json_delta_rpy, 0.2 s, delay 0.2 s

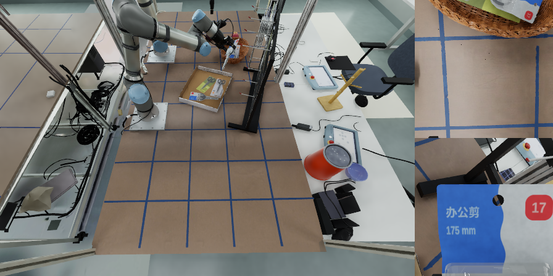R 601 2 276, 74 -2 -67, 54 -58 61, 82. L 469 371 354, 0 0 -100, 0 -100 0, 87. Camera 433 -1113 997, -1 48 -87, 100 -1 -1

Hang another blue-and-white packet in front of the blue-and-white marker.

{"right": {"position": {"x": 10.3, "y": -8.4, "z": 53.8}, "rotation": {"roll": 10.6, "pitch": -9.5, "yaw": -7.4}, "grip": 0.47}}
